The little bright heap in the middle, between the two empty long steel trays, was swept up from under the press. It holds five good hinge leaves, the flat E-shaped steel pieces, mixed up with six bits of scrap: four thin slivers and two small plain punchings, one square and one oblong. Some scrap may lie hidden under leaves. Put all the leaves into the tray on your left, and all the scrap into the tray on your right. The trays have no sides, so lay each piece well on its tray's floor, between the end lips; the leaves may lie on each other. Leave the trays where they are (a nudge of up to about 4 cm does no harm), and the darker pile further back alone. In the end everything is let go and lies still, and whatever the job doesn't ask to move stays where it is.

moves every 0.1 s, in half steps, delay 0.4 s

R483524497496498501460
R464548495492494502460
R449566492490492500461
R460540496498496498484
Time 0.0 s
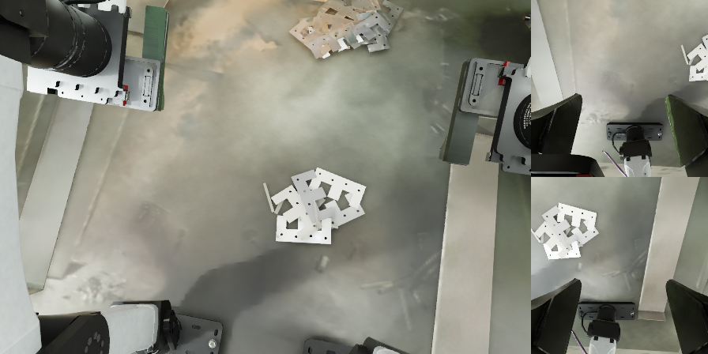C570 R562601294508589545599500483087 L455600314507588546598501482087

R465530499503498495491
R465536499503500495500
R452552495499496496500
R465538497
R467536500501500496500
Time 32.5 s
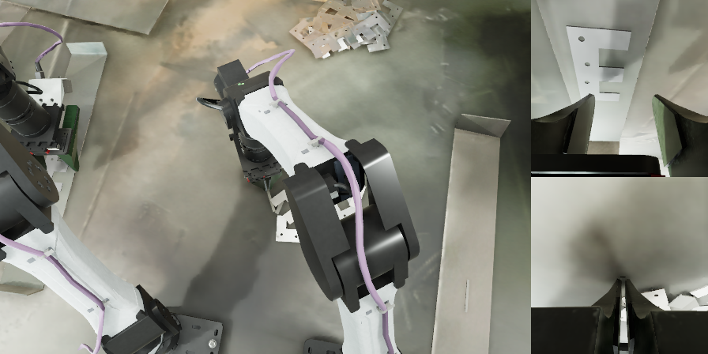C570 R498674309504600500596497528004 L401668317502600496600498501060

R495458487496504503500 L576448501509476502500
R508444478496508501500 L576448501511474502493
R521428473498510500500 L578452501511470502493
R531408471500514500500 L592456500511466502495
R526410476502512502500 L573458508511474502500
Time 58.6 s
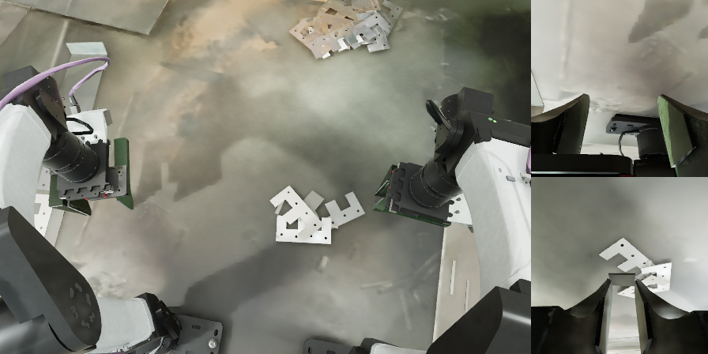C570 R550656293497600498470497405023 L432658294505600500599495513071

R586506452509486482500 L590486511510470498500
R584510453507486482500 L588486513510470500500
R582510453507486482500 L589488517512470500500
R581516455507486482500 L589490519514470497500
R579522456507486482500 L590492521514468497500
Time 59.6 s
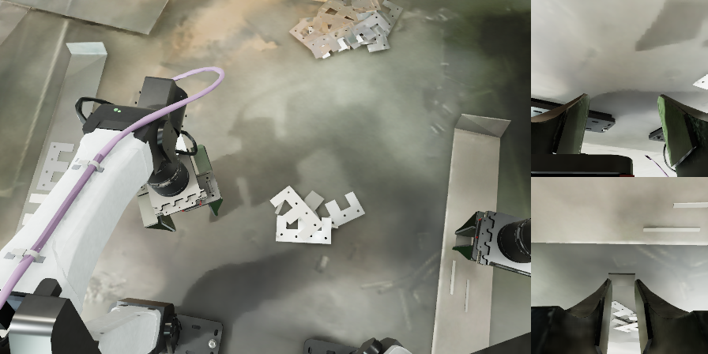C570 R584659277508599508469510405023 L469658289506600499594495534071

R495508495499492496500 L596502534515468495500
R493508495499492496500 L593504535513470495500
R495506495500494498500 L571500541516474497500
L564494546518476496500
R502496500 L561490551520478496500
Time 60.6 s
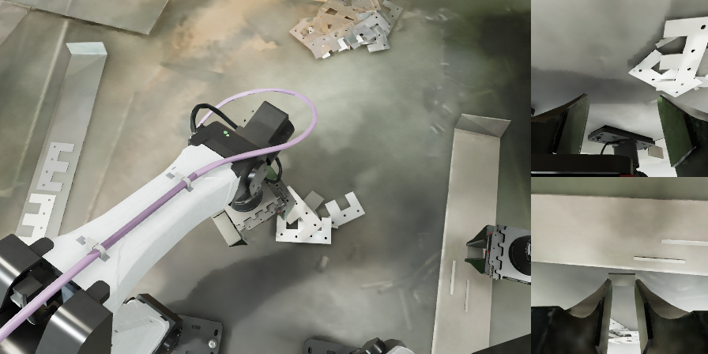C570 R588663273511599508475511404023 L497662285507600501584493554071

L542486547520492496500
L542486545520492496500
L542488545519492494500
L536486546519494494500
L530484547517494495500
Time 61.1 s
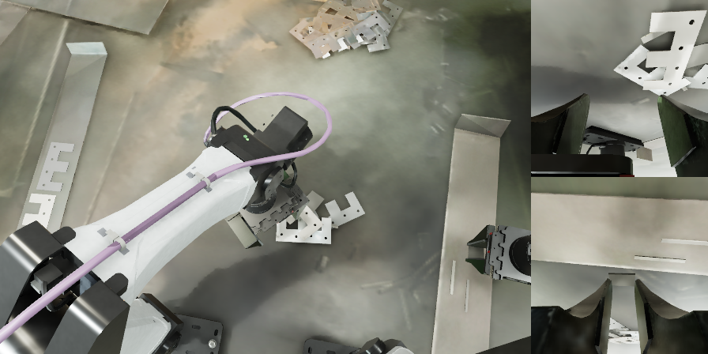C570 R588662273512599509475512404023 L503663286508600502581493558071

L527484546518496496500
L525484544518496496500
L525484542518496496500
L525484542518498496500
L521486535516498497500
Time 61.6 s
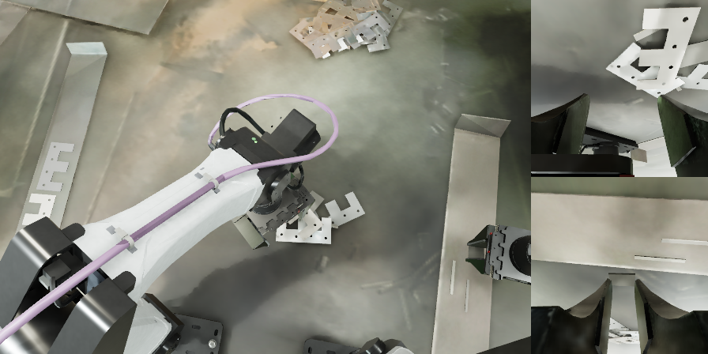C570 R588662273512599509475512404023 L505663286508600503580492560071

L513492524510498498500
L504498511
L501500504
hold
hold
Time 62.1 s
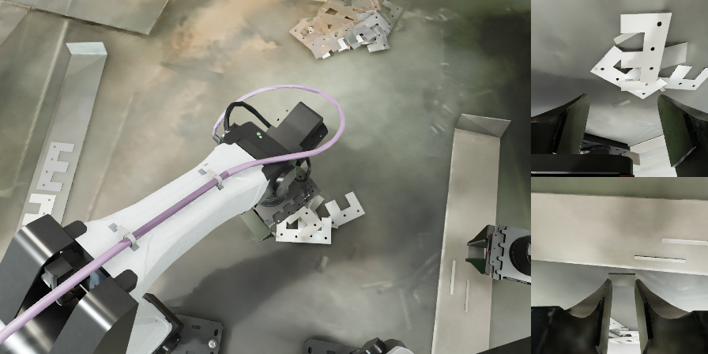C570 R588662273512599509475512404023 L507662290509599508579488560071

hold
R507508505496500503500 L503506505496500503492
R514514507493500507500 L508514511491500506492
R518532511490500512500 L511534514487500509495
R523542514489498515500 L507548513486500511500
R518536509490498510500 L501540504487500509500
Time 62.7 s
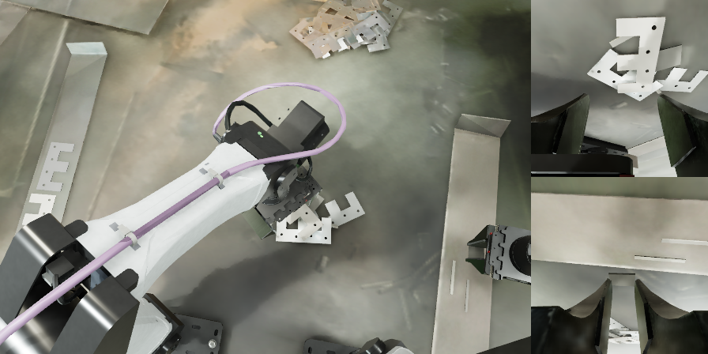C570 R588662273512599509475512404023 L508662291509599510578487561070

R518532511492500510500 L503534505491500506500
R521528512493500507500 L506524509493500505500
R521526512495500505500 L506522511495500503500
R514518507 L501514506
R511508506 L496506499
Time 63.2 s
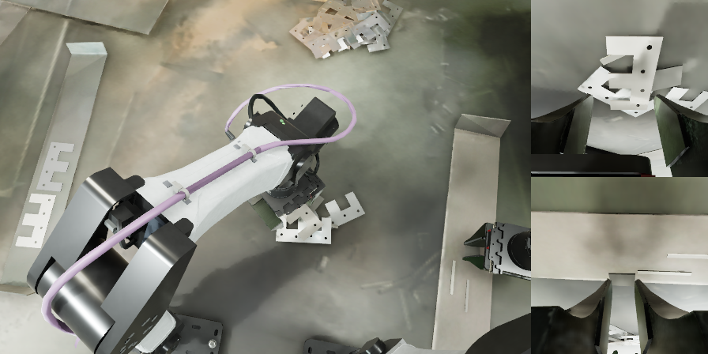C570 R590668275504600504474505404023 L510669294503600503579496561064

R511504506 L495502497
R511504506 L495502497
R511512506496500503500 L495500497
R513520505495500505500 L495500497
R509518502495500505500 L495500497
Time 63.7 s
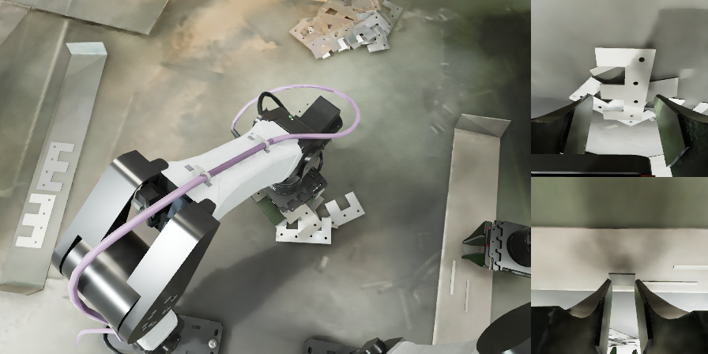C570 R591671276502600502474502403023 L512672296501600501579498561064

R506512499496500503514 L495506497496500503500
R504506501498500502513 L497512496495502503500
R506504501498500500509 L497518496493500505500
R504504501 L500520498493500505500
R506504501 L500514498495500503500
R504504499 L498512498
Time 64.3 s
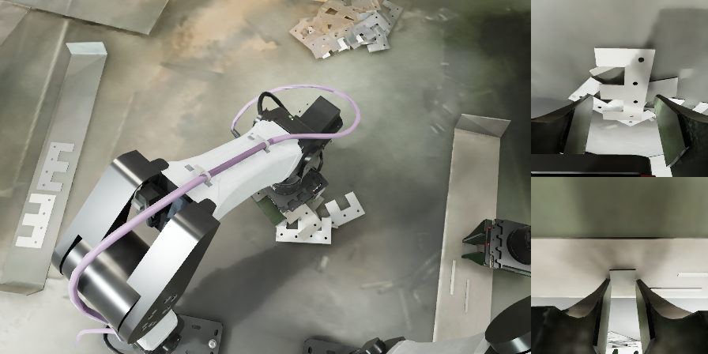C570 R592673276500600501474501403030 L512672296501600501579498561064

R502504498 L498512498
R500502498 L498512498
L498512498
L498512498
L498510498
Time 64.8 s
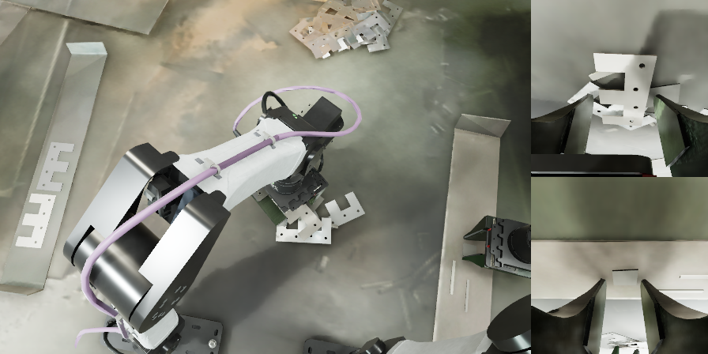C570 R593673277500600500474500403035 L512673296499600499579501561063

L500510498
L498510498
L498510498496500503494
L500510498496500503494
L497510496496500503489
L495510495496500503489
L493510493496500503489
L488510490495500505489
L487510488495500505489
L487510488495500505494
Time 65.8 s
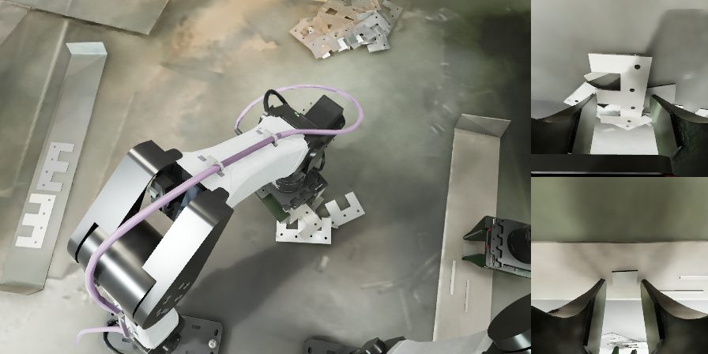C570 R593674277500600500474500403035 L513674296500600499579500561052

L487510488495500505494
L487510488495500505494
L487510488495500505504
L487510488495500505500
L487510488495500505500
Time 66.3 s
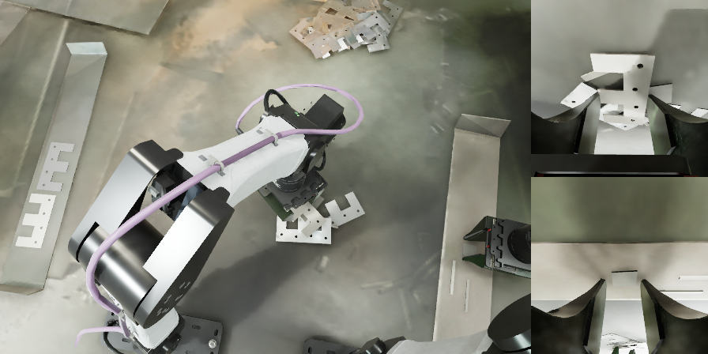C570 R593674276500600500474500403035 L513674297501600500579500561048

L487510488495500505500
L487510488495500505500
L487510488495500505500
L487510488495500505500
R500486500 L487494488495502505490
R500474500 L487480488495502505490
R488448500500486502500 L467446498497508507490
R475426499501472504500 L448414506499514506490
R455424501503464504500 L426410519501518506490
R440428506504462501500 L413414522503522504490
R430438506505464503500 L406424519505524503490
R441456502503474505500 L426440509504522501490
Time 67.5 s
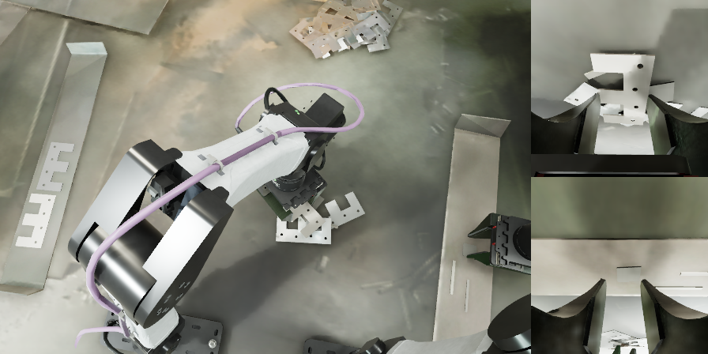C570 R594671277500600500476500403035 L512672297499600498580502560048

R439466502503474505500 L429446510504522501490
R431470503505474505500 L425448515506524501490
R420470510507470505500 L413448523506524501490
R431476502505476505500 L430450518508520500490
R428484496504476507500 L431452520508522500490
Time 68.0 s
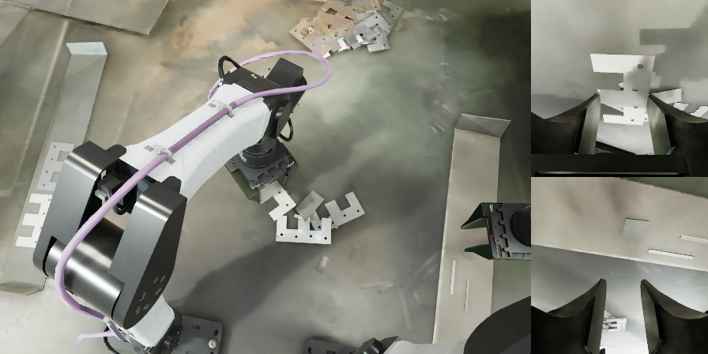C570 R587661279501600501496501400035 L498664303497600498584503555048

R424490495502474508500 L428454518508524500490
R412490499502470508500 L417454525508526500490
R428490498504476507500 L431456520508522500490
R430490498504478507500 L431458520509524502490
R426494496504476507500 L429462520507524503490
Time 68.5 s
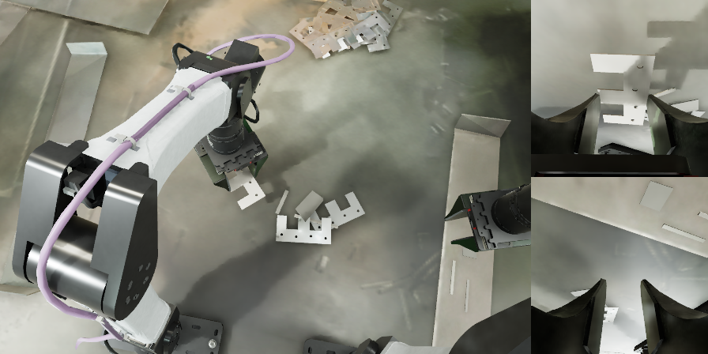C570 R578657283502600503512502401035 L485662308497600498588504547048

R414494499504472507500 L417464525507524503490
R428494496504476507500 L430468518505520503490
R432494495505478507500 L430476516503522504490
R430496496505476507500 L430482516501524504490
R416498500505472507500 L419484522501524504490
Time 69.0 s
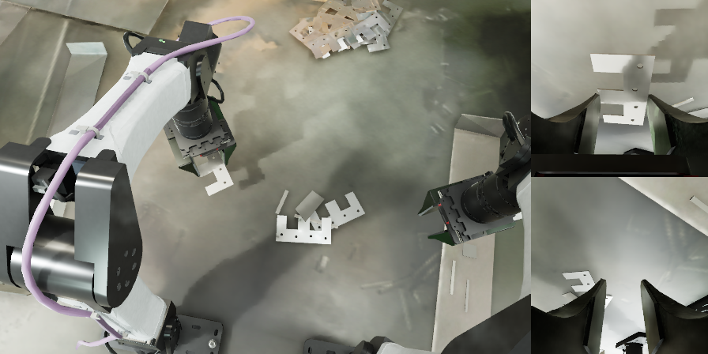C570 R567656285502600503529503404035 L471660315497600501592502539048

R433498501505478507500 L432484516500520502490
R435498501505478507500 L432484518500522502490
R433500501507478507500 L431486520501524504490
R422500505507474507500 L420486528503524504490
R436500505507480507500 L436486519500520502490
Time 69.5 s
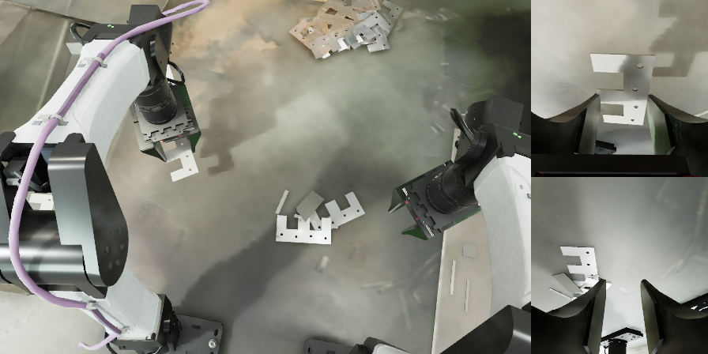C570 R555656287502600504546503411035 L456658321497600504595502532048

R440500508509480506500 L434486519502522502490
R439502510511480506500 L433486522502524502490
R427504513511476506500 L422488526502524502490
R439504510509482506500 L436488519500518502490
R441506510509482506500 L440488518500520502490
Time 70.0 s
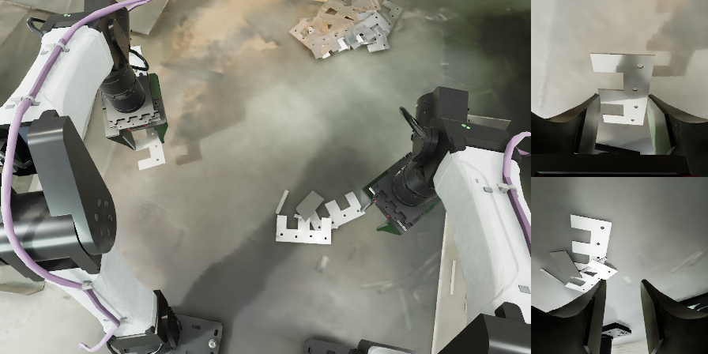C570 R545656289501600504560503420035 L442659326496600506597503523048

R439508510507482507500 L438488518500522500490
R427510513507478507500 L425490525500524502490
R441510512507484505500 L438490516500518500490
R442512516507484505500 L440492514500520500490
R440512518507482505500 L440492516500522500490
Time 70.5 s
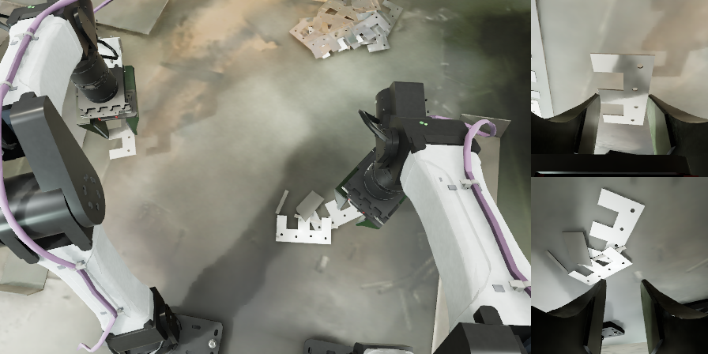C570 R535656291500600507571505430035 L430660332494600507599504515048

R433512522507478505500 L431492524500522500490
R443508522509484504500 L440492518500518500490
R450504526511486506500 L451492512500518498490
R456504525511488504500 L465492507499516496490
R458504525509488504500 L469492508499516496490
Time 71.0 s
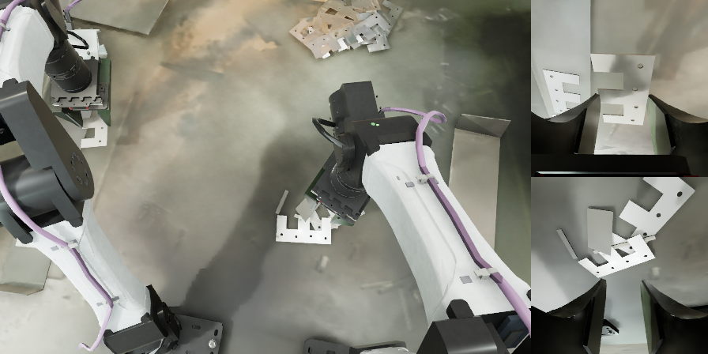C570 R523659292499600508583505444035 L414662339493599509600507505048

R464504522509490504500 L473494505499514496490
R469502520509492504500 L480492502499512496490
R473502520509494504500 L486490501499510496490
R475502519509494502500 L488488502501508496490
R477502519509494502500 L488488502501508496490
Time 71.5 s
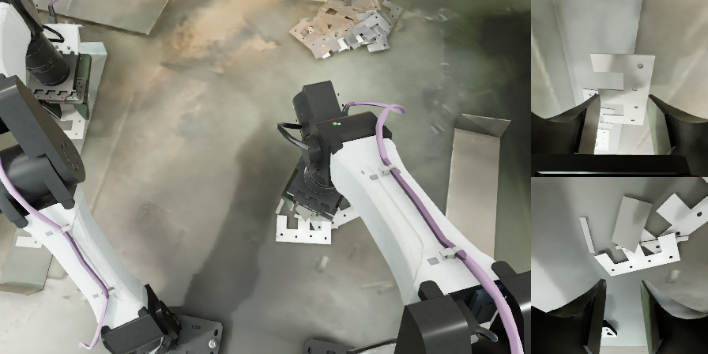C570 R515661293498600509588506453035 L403663343492599510600509498048

R477500519509494502500 L488490500501508496490
R479500518509494502500 L488492500501508496490
R483500518507496503500 L494490499501506494490
R487500515507496503500 L500488498501504494490
R489498515507498503500 L504486497501504494490
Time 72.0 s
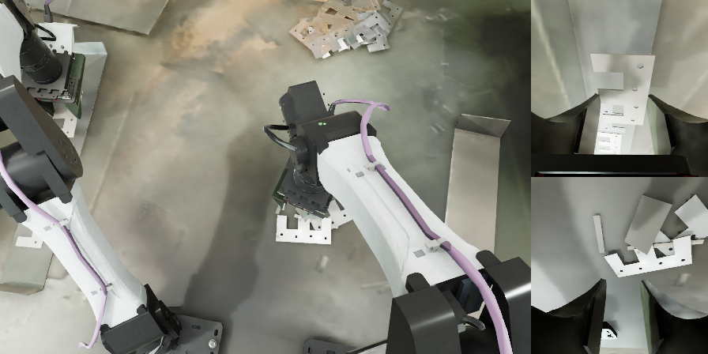C570 R512662294497600509590507457035 L399664344491599510599509494048

R491498514507498503500 L505486497501504494490
R490498512507498503500 L505486497501504494490
R490498512507498503500 L505486497
R492498510507498503500 L505490497
R494498509 L504492497
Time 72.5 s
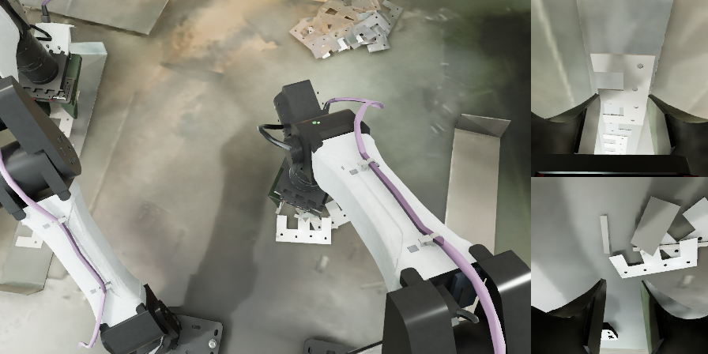C570 R510662295497599510591507459035 L397665345491599510599509493048

R497498505 L502494500
L500494500
hold
hold
hold
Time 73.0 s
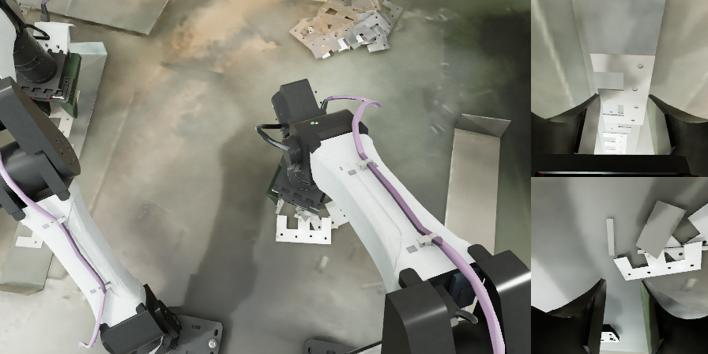C570 R509662296496599512591508459035 L398664344494599510599507491048

R516502501492510500512 L497504507
R533506504484522499512 L495508515498498500490
R547514509477532498508 L492524522
R557526501471538496500 L492544522
R557538489467542496500 L496558513491498498490
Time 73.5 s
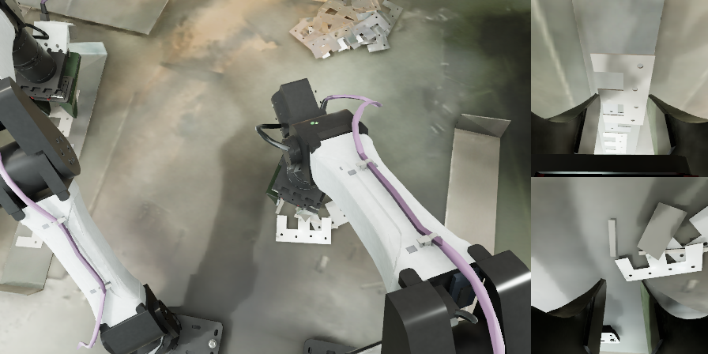C570 R509662296496599512591509460037 L398664344495599511599506491048

R550542484467540496500 L496554513493498497490
R537532482473532497500 L497538515
R520530488475522497500 L499518506
R507526493477514498500 L501508506
R503524493479510498500 L501506506
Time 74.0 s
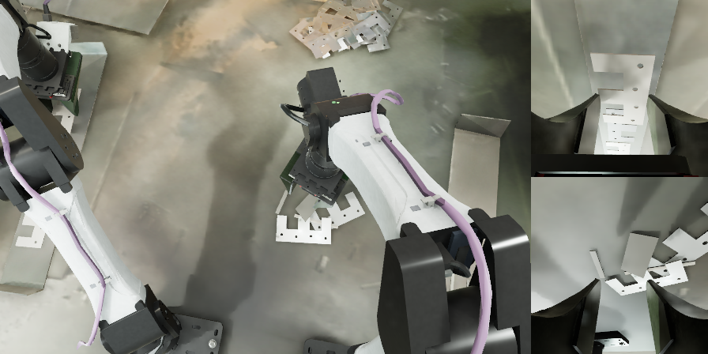C570 R518666301499600505583503445047 L396668348495599510599506491048

R505516483481508498500 L501506504
R506506476485508499500 L501508504
R506502476485508499500 L501516504
R506502476485508499500 L501522504496498499490
R506502476487508498500 L500522502
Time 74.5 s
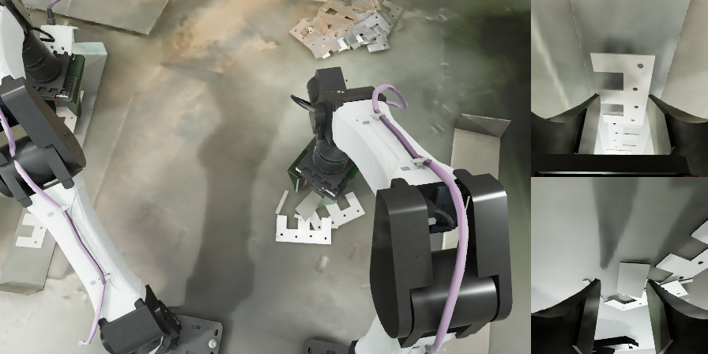C570 R520672303500600497578498438047 L396671349495599509599505491048

R506502476487508498500 L502514502498500500514
R506502478487508498500 L504506497498500500513
R505502483490506500500 L504504497498500500510
R504502491494504499500 L504504497
L504502497
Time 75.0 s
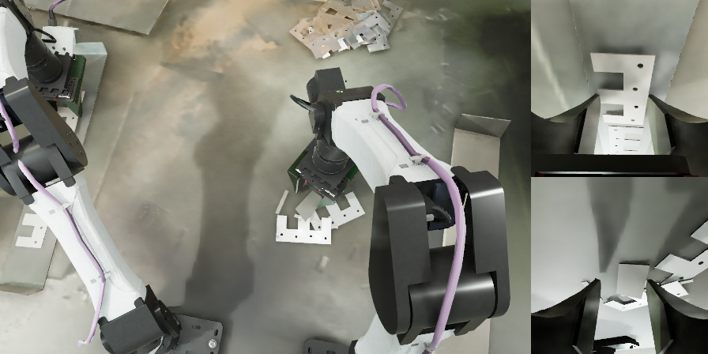C570 R520672303501600496578497437047 L395673350496600509599505491048

L504504497
R498506502498500500500 L504502497
R498512502 L502504498
R498518502496498501500
R498518502494498501500
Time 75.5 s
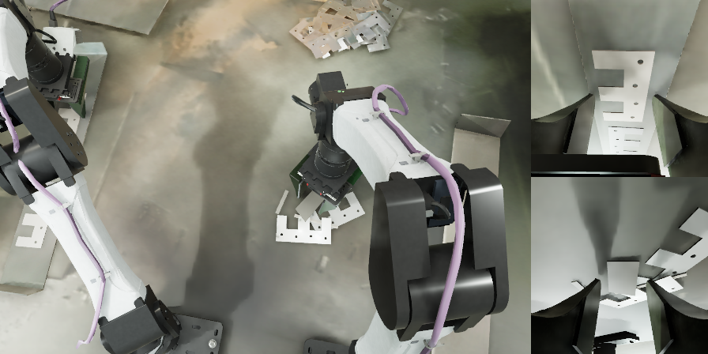C570 R521672300501600491576493435047 L395673350496600508599505491060

R499514506
R499510506
R499510506
R499510506
R499512506
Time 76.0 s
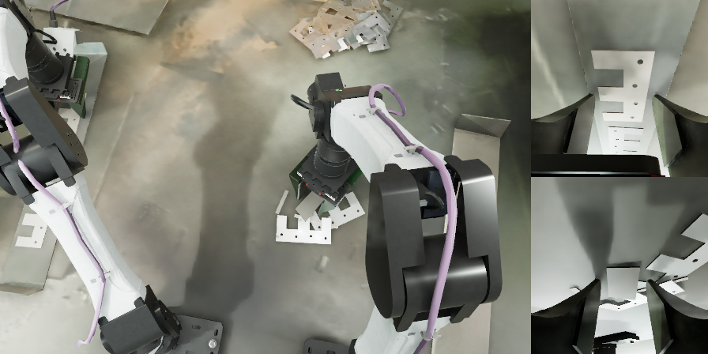C570 R521674300502599487576490435047 L395674350496600508599505491060

R499512506
R499510506
R499510506
R499510506
R499510506504498499494
R499510506504498499494
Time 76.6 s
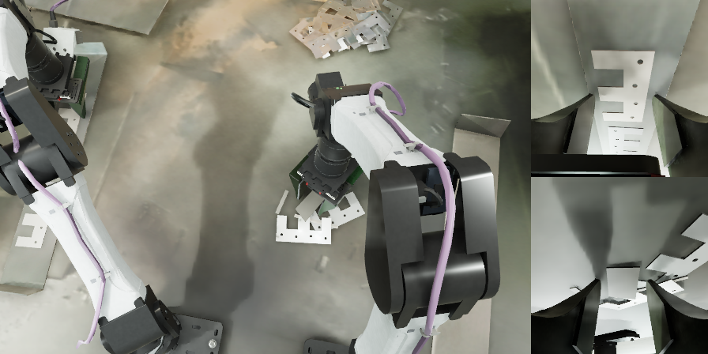C570 R521674300501599486575490435047 L395674350496600508599505491060

R499510506502498500489
R503510504502498498489
R504508501502498498489
R508508498501498496489
R509508496499498494489
R509508496499498494489
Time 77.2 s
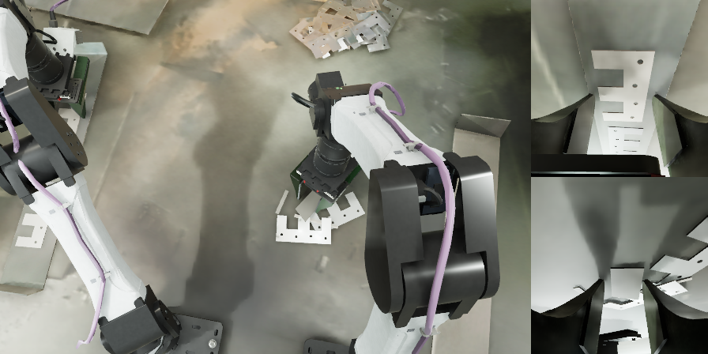C570 R520674301499599487575492435037 L395674350496600508599505491060

R509508496499498494494
R509508496499498494494
R509508496499498494494
R509508496499498494504
R509508496499498494500
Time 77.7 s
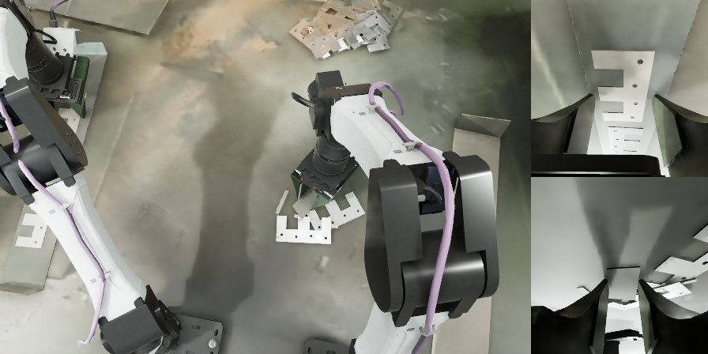C570 R520674301498599487575493435030 L395674350496600508599505491060

R509508496499498494500
R509508496499498494500
R509508496499498494500
R509508496499498494500
R509508496499498494500
R509492496501498494500 L502486498
R509476496501496494500 L502472498
R523440493503490493500 L522442487500512500500
R539406492505484495500 L540414478500526500500
R561396488507482496500 L562408471502534500500
R578396482510480498500 L574398473509540502500
R586408473510480498500 L579400476515540503500
R564428473506482499500 L554420495517532505500
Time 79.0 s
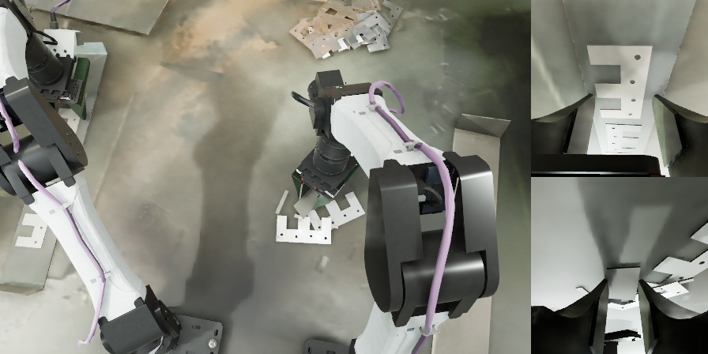C570 R521673301500599487576492436030 L396674348497600505599503490060

R562442473506480499500 L548438505521532504500
R567452470506478499500 L552452504521532504500
R582452469508476498500 L567454491519536502500
R567456470506480499500 L555448507523532504500
R567464466505480497500 L556446513527532503515
